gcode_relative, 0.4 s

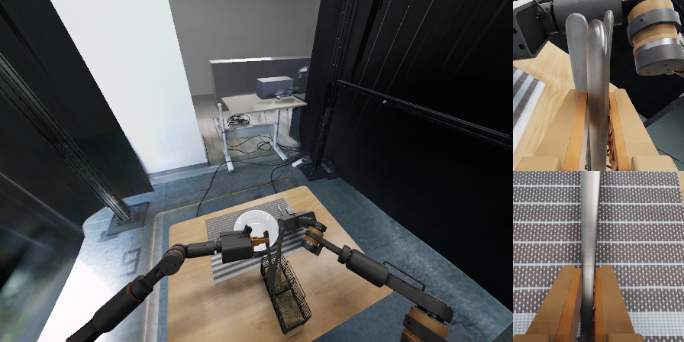R 635 -152 28, 63 21 -75, 33 -94 1, 5. L 436 -28 189, 22 -96 -14, -73 -26 64, 7. Base. Camera 145 -1 741, 77 0 -64, 0 -100 0

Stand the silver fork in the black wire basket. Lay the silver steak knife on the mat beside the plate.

T1 G91 G1 X-6.0 Y-5.8 Z19.5 A0.7 B1.4 C-1.2 S0.0
T2 G91 G1 X9.5 Y4.0 Z14.5 A-0.8 B-0.7 C0.6 S0.0
